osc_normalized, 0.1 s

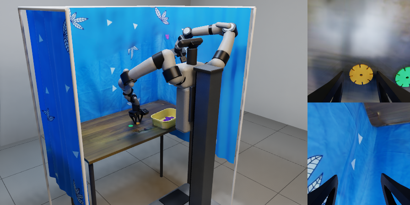R 362 -245 438, 49 -39 -78, 35 91 -24, 59. L 398 102 13, -11 -2 -99, -15 99 0, 45. Camera -1081 1152 824, 73 -59 -34, -63 -78 0

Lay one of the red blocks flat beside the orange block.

[0.000, 0.000, 0.000, 0.000, 0.000, 0.000, -0.34, 0.004, -0.002, 0.029, -0.004, -0.001, 0.002, -0.05]
